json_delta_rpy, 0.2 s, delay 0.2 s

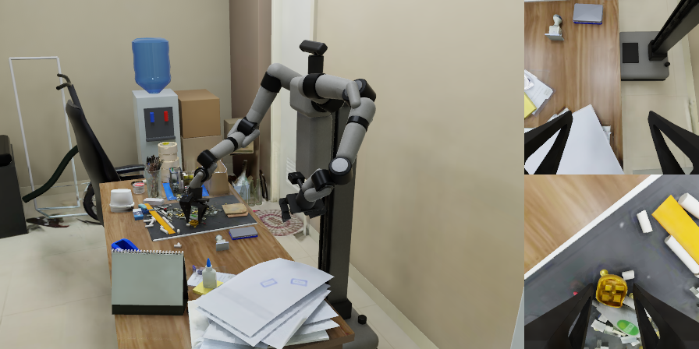R 538 0 25, 14 22 -96, 83 -55 0, 47. L 292 461 207, 1 -57 -82, -100 1 -1, 89. Base. Camera 843 1713 847, -31 -89 -34, -94 33 0

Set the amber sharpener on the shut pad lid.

{"right": {"grip": 0.00}, "left": {"grip": 1.00}}
